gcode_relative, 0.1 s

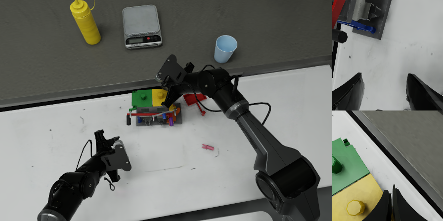R 501 -46 175, 43 48 -76, 78 -62 5, 0. L 340 132 110, 56 -29 -78, -83 -16 -53, 44. Camera 161 1 794, 38 -5 -92, -14 -99 0

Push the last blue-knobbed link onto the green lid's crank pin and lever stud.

T2 G91 G1 X-2.1 Y1.2 Z-1.7 A2.7 B0.9 C-2.7 S45.1
